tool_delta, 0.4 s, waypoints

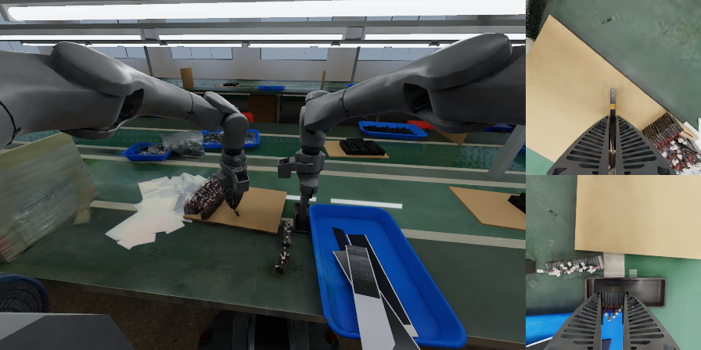R 142 497 581, 0 100 0, 15 0 99, 35. L -108 496 628, -8 98 17, -90 0 -44, 7. Base. Camera 550, 0 51 86, 100 0 0

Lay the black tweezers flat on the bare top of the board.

R499500515500500500497 L504498511500500500495 B500500500
